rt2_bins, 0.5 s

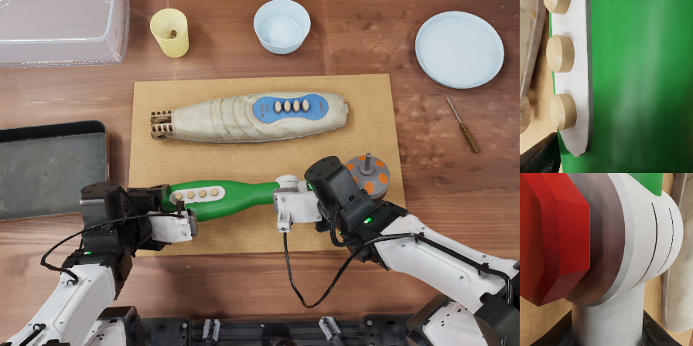R 263 -78 60, 54 22 -81, 81 11 57, 32. L 242 200 40, 59 -35 -73, -80 -9 -60, 60. Camera 14 20 917, 31 0 -95, -2 -100 -1

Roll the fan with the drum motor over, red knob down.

0 123 129 125 128 98 129 255 121 130 131 127 127 124 46
